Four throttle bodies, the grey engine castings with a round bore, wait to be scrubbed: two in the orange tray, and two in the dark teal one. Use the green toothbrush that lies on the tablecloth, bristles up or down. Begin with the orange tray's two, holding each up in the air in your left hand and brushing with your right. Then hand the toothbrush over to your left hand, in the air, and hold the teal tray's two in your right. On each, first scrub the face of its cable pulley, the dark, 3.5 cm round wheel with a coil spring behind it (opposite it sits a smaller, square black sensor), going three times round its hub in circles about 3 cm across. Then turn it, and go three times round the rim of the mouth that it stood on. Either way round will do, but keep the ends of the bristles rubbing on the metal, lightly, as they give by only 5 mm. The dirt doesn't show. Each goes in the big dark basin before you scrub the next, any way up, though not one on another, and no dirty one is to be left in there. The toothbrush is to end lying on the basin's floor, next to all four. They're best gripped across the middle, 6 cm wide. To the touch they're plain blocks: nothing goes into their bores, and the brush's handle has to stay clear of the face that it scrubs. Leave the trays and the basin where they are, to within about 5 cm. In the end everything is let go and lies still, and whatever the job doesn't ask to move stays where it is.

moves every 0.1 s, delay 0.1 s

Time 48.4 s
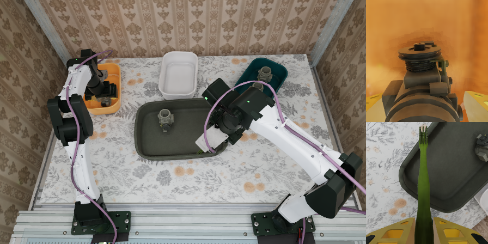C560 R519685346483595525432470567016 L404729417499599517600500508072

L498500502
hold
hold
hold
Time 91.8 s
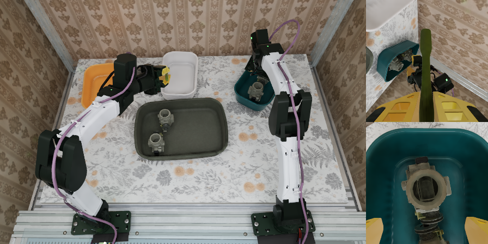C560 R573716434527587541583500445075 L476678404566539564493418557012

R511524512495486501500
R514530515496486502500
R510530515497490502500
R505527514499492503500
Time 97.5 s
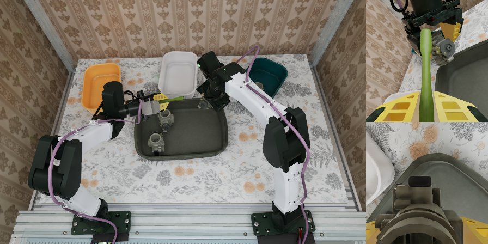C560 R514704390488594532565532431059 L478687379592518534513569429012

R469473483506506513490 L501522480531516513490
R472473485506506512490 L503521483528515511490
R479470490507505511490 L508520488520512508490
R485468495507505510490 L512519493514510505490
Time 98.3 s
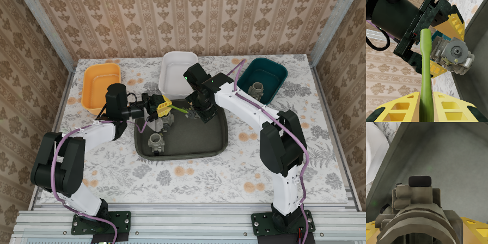C560 R505707383484594530559533426059 L481690376595516528493595469012

R494465500508501507490 L503512497496503500490
R495467500508501506490 L503513496494503500490
R496475501506501505490 L502514496493503500490
R497486502504500503490 L502515496493503500490
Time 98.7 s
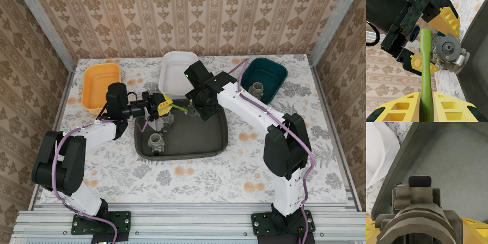C560 R504699383480591535556541428059 L481690377595515528493595471012

R498497503 L502513496493503500490
R499501503 L502509496495502500490
R499502503 L501505496496501500490
R499502502 L501504497497501500490
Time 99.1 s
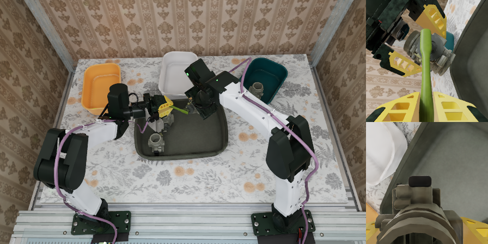C560 R504698383479591537555542428059 L482692376595516525493595469012

R500502502 L500504498497500500490
R500502502 L500504498497500501490
R500502501 L500504499
R500502501 L500504499
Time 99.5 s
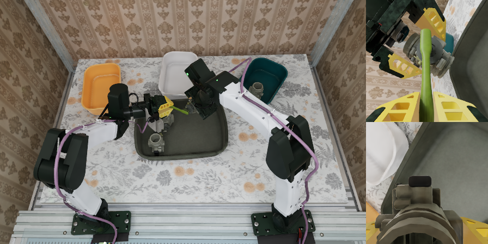C560 R504698383478590537555543428059 L482692376596516524492594467012

R500502501 L499502500
R500502501 L499501500
R500502501
R500502501
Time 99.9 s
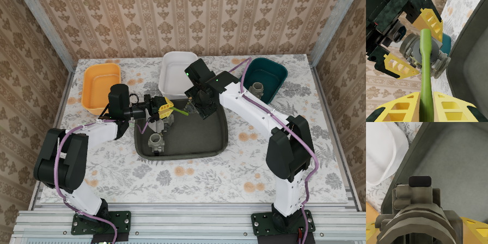C560 R504698383478590537555543428059 L482693376595517524492593465012

R500502501
R500502501
hold
hold
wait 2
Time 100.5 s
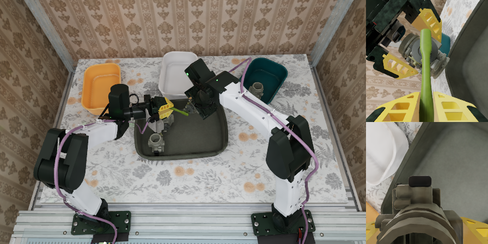C560 R504698383478590537555543428059 L482693375595517524492593465012

hold
hold
hold
hold
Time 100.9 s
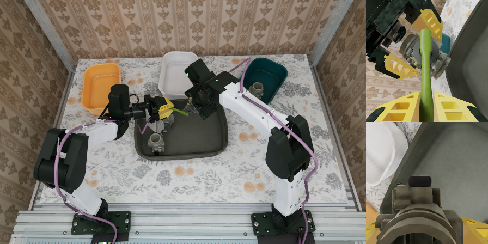C560 R503699383479591537555542428059 L482693375595517524492593465012

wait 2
L504498503502500499490
L507497506504501498490
L511497508506502498490
L514497509507502497490
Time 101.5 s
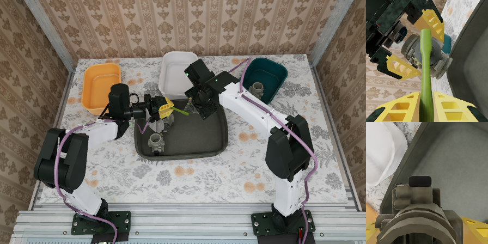C560 R503699383479591537555542428059 L483692376596516524492594467012

L512498507506502497490
L510498506506501498490
L507497505504500498490
L505498504503500498490
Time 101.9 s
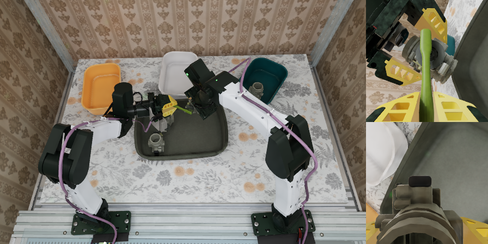C560 R503698383479591537555542428059 L485692377596514522492596472012

L503499504
L503501504
L503501503
L503501503
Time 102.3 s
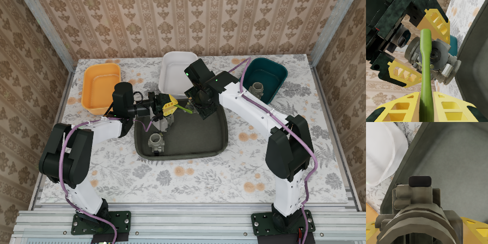C560 R503698383479591537555542428059 L486692378597513522493596473012

L502501503
L502500502
hold
hold
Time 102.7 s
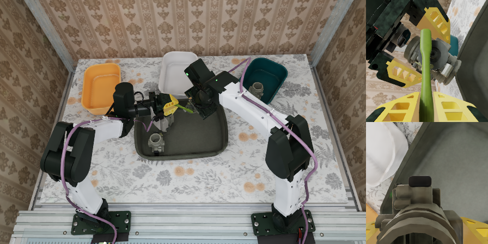C560 R504698384479591537555542428059 L486692378597512522494596473012

hold
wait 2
L492499507502497500490
L484496513503495500490
L480503513498494501490
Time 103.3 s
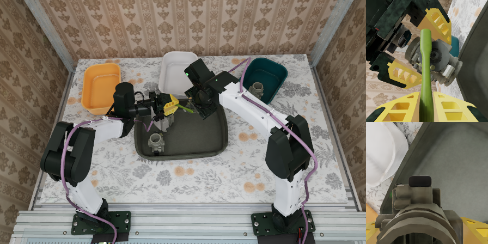C560 R504698384479590537555542428059 L486692378597512522494596474012

L479512511493494502490
L483520504487495504490
L488527498483497505490
L494529492481499505490
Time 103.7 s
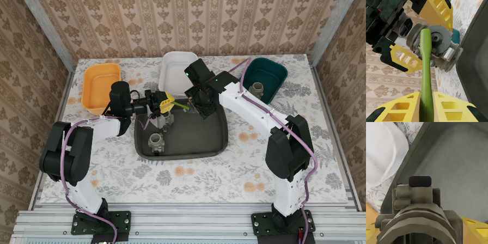C560 R504698384479590537555542428059 L483693381596514526494595469012

L499527489481500505490
L504520488486502504490
L508514488491503503490
L511503490499504501490
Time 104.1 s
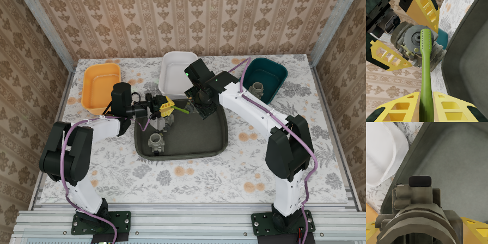C560 R504698384479590537555542428059 L483697379595519523491591460012

L514495493505504499490
L510489498510503498490
L507482502514501496490
L499481507514499496490
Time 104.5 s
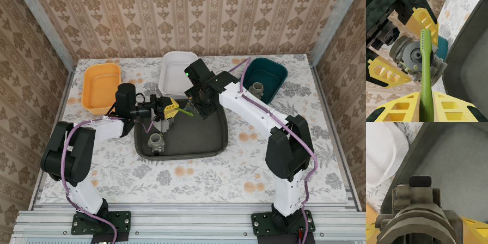C560 R504698384479590537555542428059 L487695377596516521492594466012

L493481510514497496490
L487489511509496498490
L484496512504495499490
L481507510496494501490
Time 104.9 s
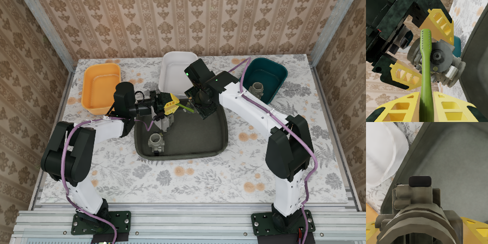C560 R504698384479590537555542428059 L486691379597511523495597476012

L479516508490494503490
L483523502485496504490
L487529497481497505490
L494529492481499505490
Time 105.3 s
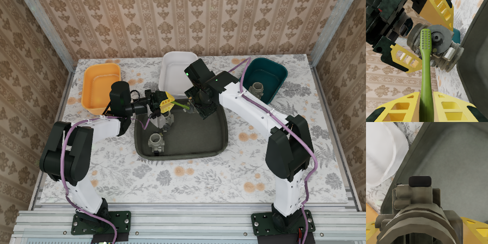C560 R504698384479590537555542428059 L482693381595514526494595470012

L499528488481501505490
L504521487486502504490
L508515487491503503490
L512504489498504501490
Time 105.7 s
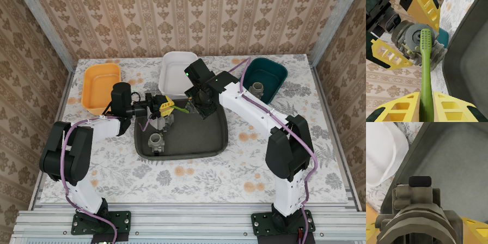C560 R504698384479590537555542428059 L484697379595519523492592461012

L514496491504504499490
L510489497509503498490
L506483502513501497490
L499482507514499496490
